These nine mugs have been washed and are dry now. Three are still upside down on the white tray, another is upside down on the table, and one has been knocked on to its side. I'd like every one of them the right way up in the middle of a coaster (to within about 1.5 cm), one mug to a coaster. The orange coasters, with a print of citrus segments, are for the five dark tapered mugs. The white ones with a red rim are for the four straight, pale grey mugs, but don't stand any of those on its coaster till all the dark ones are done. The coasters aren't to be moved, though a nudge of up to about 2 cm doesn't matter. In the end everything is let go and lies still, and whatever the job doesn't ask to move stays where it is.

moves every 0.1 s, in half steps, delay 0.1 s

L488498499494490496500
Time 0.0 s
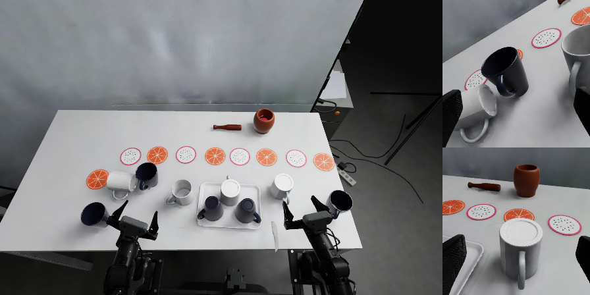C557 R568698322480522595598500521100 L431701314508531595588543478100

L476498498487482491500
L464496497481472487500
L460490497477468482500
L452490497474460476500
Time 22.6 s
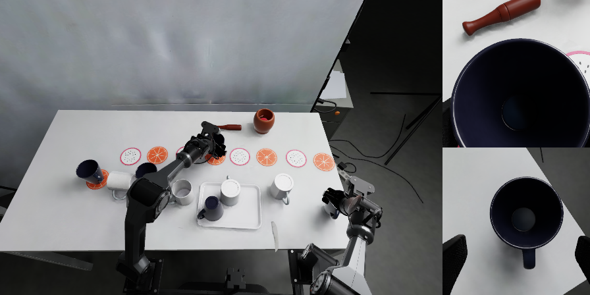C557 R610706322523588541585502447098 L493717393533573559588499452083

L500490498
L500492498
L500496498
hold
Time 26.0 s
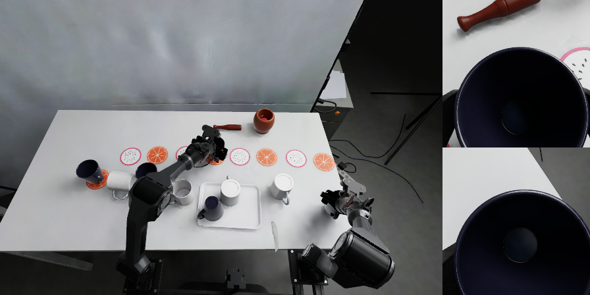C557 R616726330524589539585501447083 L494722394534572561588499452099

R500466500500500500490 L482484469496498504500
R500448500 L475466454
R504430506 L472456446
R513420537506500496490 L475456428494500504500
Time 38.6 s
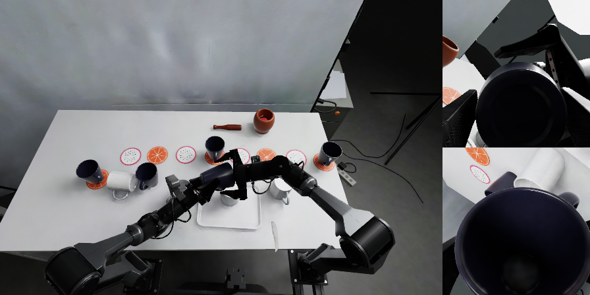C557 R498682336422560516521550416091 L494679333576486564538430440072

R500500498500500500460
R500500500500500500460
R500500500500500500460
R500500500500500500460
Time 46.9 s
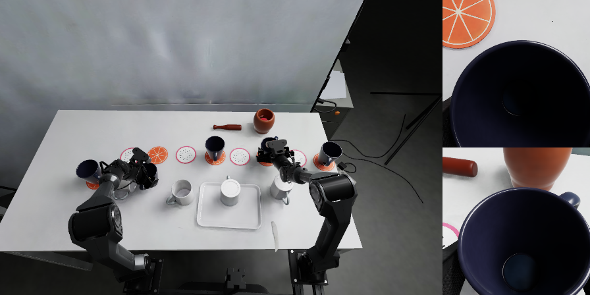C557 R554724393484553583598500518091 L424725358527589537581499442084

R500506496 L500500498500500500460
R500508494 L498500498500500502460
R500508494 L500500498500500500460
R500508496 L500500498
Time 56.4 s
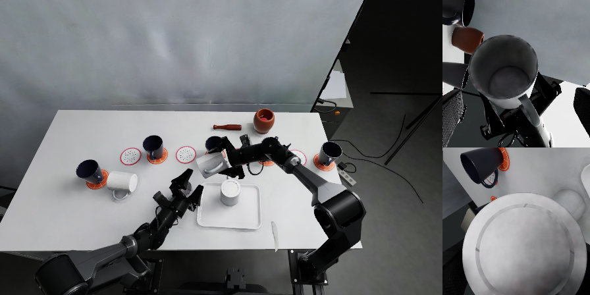C557 R494688354421560514543570443079 L478686336544496589470405511099

R490476497499500508490 L508502501
R490476497499500508490 L506504500
R490476497499500508490 L506504500
R492480495500500506490 L504502500
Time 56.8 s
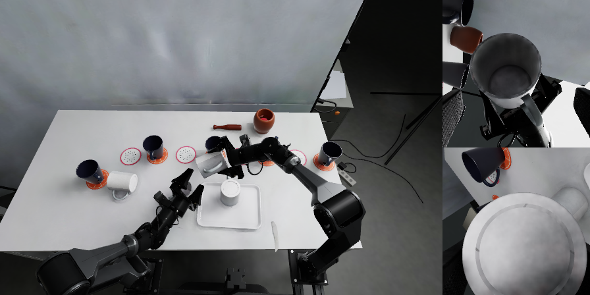C557 R493688354420558514541570442079 L478686336545496589470405510099

R496486496
R498490498
R500492498
R500492498
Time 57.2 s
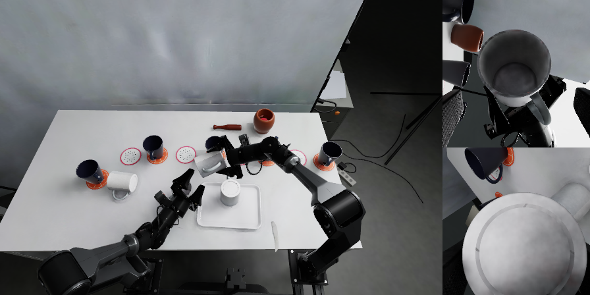C557 R492686354419557513540571442079 L479687336546496589471405510099

R500496500
hold
hold
hold
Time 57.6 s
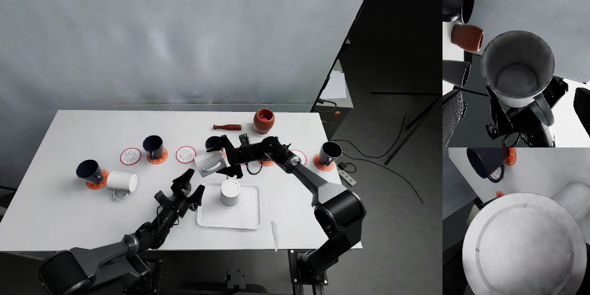C557 R492686354419557514540571442079 L479687336546496589471405510099

L511502519
L519502539
L528498552
L530496556
L528496554
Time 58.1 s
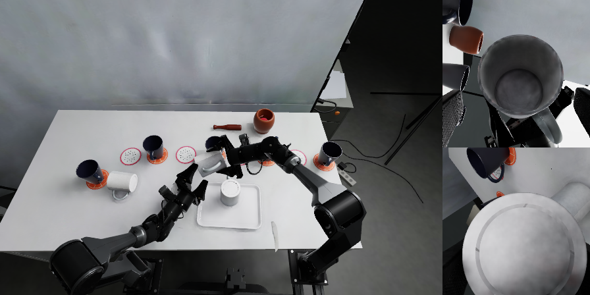C557 R492686354419557514540571442079 L482687343545496589471405511099

L526498550500502498500
L519498538
L516498527
L509500515
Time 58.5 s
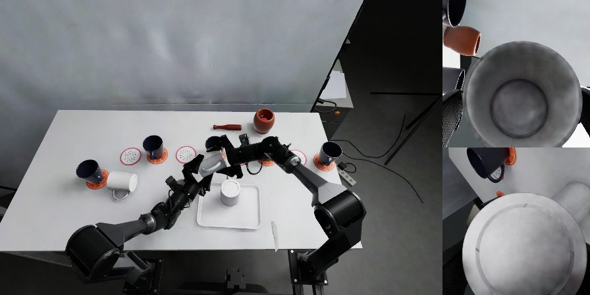C557 R492685354419557514540571442079 L486686351546495589470405511099

L504502506
hold
hold
hold
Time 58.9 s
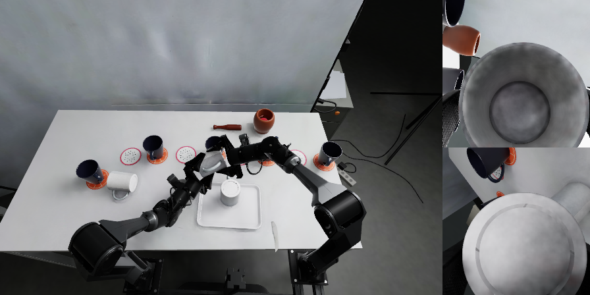C557 R492685354419557514540571442079 L487687352546495589470405511099

L498500500500500500460
L498500500500500500460
L500500500500500500460
L500502498500500500460
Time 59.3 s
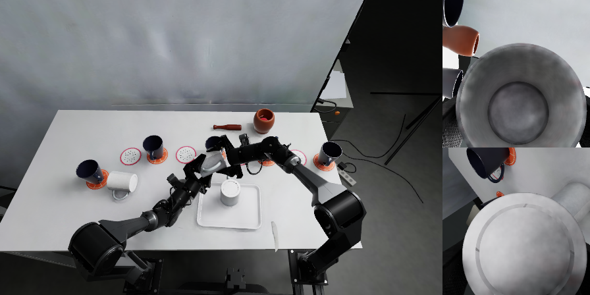C557 R492686354419557514540571442079 L487686352546495589470405510080

L500502498500500500460
L500502500500500500460
hold
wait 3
R500500500500500500521
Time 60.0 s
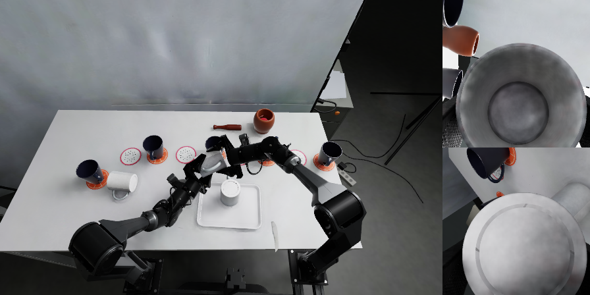C557 R492686354419557514540571442079 L487686352546495589470405510080

R500500498500500500521
R500500498500500500517
R502508498 L498492498
R502510498 L498490498
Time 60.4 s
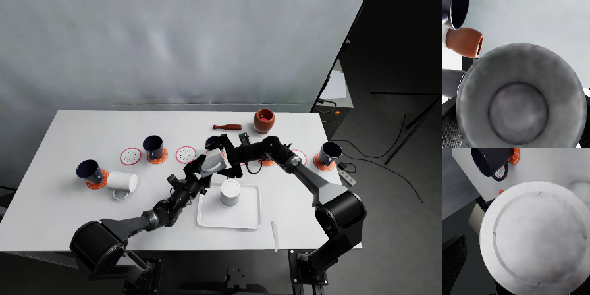C557 R492684354418556514539572443099 L487688353546497589471405512080

R502510498 L498490498
R502510500 L500490500
R518498497 L500490500
R535486492 L500490500
R553474490 L500492500
R567470491 L500494500
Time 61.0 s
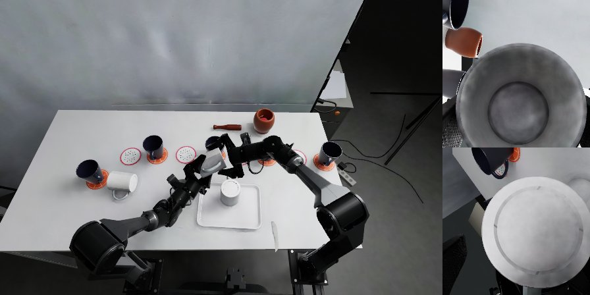C557 R493682353418555514539572443099 L487688352546496589470405512080

R571476483507498490500 L481508513499496512490
R572486473515496483500 L462524525496492522490
R557506464526494472500 L445536534494488534490
R543524463535492466500 L439540538493488540490
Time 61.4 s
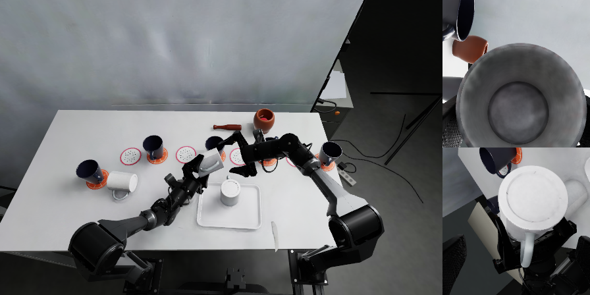C557 R504675350419557517542575448099 L483691354544502590477403513080

R531538466541492461500 L441532546495490548490
R524544470547490461500 L442518554496492554490
R522546476551488462500 L452504559498498558490
R522548478551486462500 L458500557498502560490
